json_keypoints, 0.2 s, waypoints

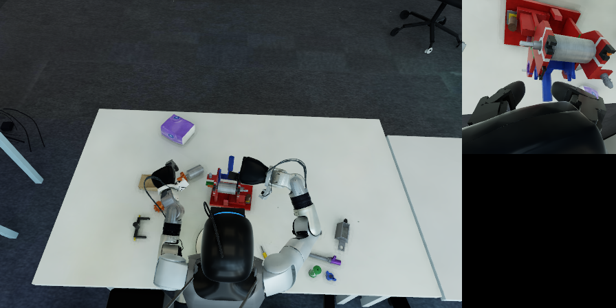R 341 -52 199, 44 20 -88, -14 98 15, 33, tips -15 64 130, -16 106 127, -50 43 60. L 394 195 87, 49 -29 -82, 86 30 41, 38, tips 9 58 125, 10 104 132, 45 40 55. Camera -152 3 1053, 56 -1 -83, 2 -100 3
{"right": {"points": [287.8, -76.3, 303.7, 344.4, -78.1, 194.6, 336.8, -26.2, 202.7], "thumb": [-14.7, 63.8, 129.8], "index": [-15.8, 105.5, 127.3], "middle": [-49.7, 42.9, 59.7]}, "left": {"points": [334.3, 229.6, 185.4, 418.3, 203.6, 99.0, 368.9, 186.5, 75.1], "thumb": [8.7, 58.2, 125.3], "index": [10.1, 103.6, 131.8], "middle": [45.0, 39.8, 54.7]}}

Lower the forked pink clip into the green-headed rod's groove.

{"right": {"points": [263.3, -95.1, 303.0, 317.6, -88.4, 193.4, 309.6, -40.5, 203.6], "thumb": [-14.7, 63.3, 129.9], "index": [-15.6, 104.8, 127.1], "middle": [-49.7, 42.9, 59.6]}, "left": {"points": [340.0, 228.1, 189.1, 423.2, 213.3, 98.0, 368.2, 189.2, 74.5], "thumb": [8.6, 58.6, 125.2], "index": [10.0, 103.1, 131.7]}}
